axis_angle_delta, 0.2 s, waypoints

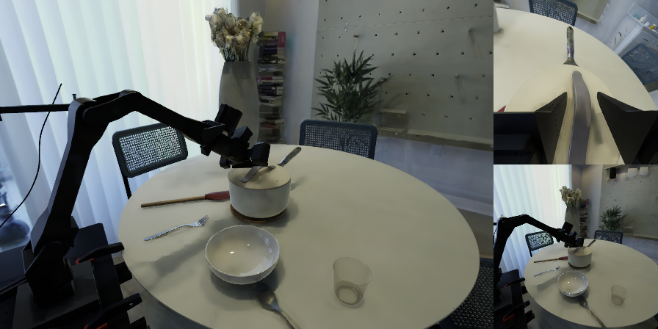R 572 49 157, 82 -1 -58, 23 -91 34, 47. Camera 104 -575 488, 52 76 -39, 83 -56 -1

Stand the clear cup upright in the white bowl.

position: -0.7 -0.9 2.4; rotation: 0.37 0.31 -0.88 4.5; gripper: 4.7
